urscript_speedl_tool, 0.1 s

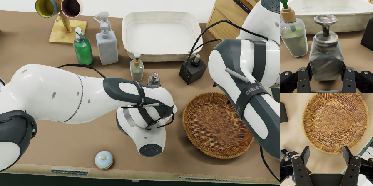R 290 631 385, 3 100 1, 47 0 -88, 69. L 88 815 517, 9 41 91, 100 -1 -9, 49. Camera 851, 3 86 52, 100 -4 0

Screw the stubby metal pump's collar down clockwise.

speedl(in_tool([0.000, 0.000, 0.000, 0.00, 0.00, 0.00]), a=5) # right
rq_move(56) # right
speedl(in_tool([0.041, 0.037, 0.093, 0.15, -0.01, -0.08]), a=5) # left
rq_move(227) # left
